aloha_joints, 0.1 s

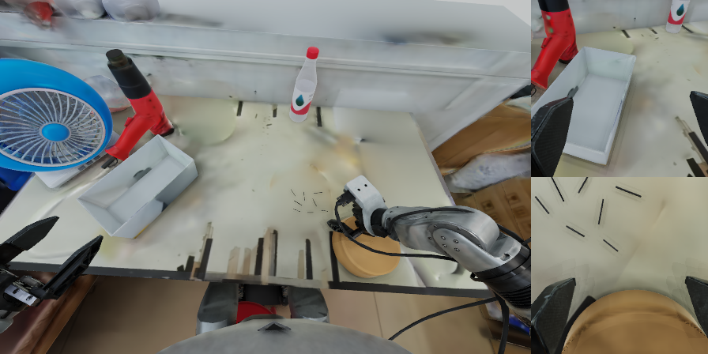R joints -7 -70 17 -26 71 55 -6, 225 -205 39, 39 22 -89, 46 -89 -1, 82. L joints 16 19 75 -38 -19 45 -84, 165 286 184, 90 -36 -25, -37 -93 2, 82. Camera 101 12 473, 47 -5 -88, -3 -100 4
[0.279, 0.339, 1.304, -0.658, -0.335, 0.791, -1.473, 1.00, -0.121, -1.215, 0.293, -0.450, 1.247, 0.957, -0.105, 1.00]

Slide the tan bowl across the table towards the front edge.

[0.279, 0.339, 1.304, -0.658, -0.335, 0.791, -1.473, 1.00, -0.033, -1.251, 0.272, -0.473, 1.213, 0.903, -0.082, 1.00]
